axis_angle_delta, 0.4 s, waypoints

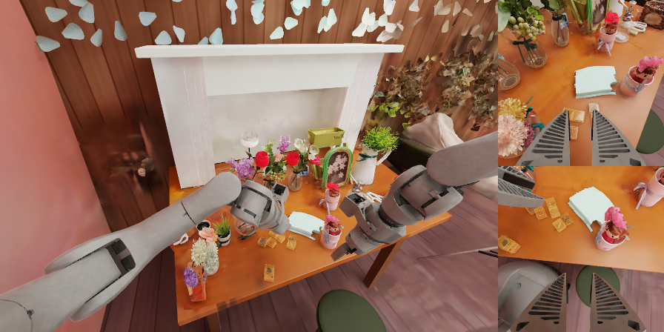R 425 -262 119, 25 11 -96, 42 -91 1, 42. L 546 -94 111, 50 -33 -80, -56 -83 -1, 41. Base. Camera 50 24 681, 84 0 -54, 0 -100 0

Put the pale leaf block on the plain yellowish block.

right position: 0.6 -0.4 0.6; gripper: 4.4
left position: -3.2 -2.8 -4.8; rotation: -0.11 -0.11 0.99 5.8; gripper: 4.2
